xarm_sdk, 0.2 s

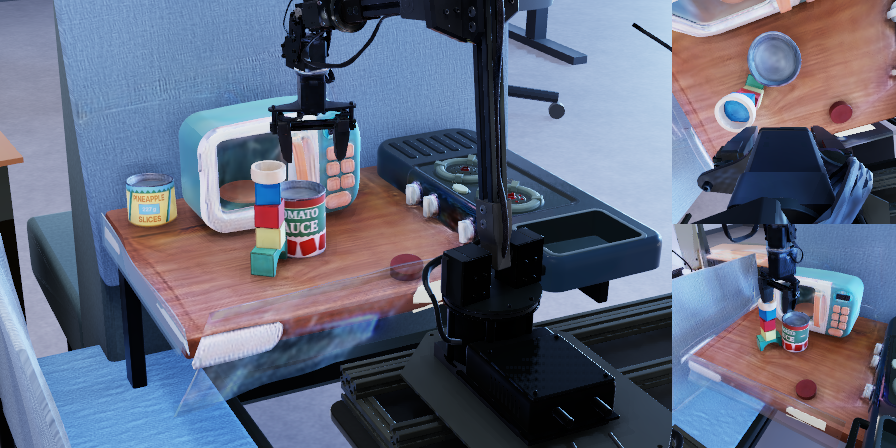R 319 59 160, -2 0 -100, -28 -96 1, 55. Camera -889 554 638, 84 -36 -40, -40 -92 0
arm.set_servo_cartesian([319.3, 58.6, 159.5, 179.7, 0.8, -16.0])
arm.set_gripper_position(837)

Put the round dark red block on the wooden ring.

arm.set_servo_cartesian([301.6, 28.5, 150.7, 180.4, -0.4, -15.5])
arm.set_gripper_position(845)
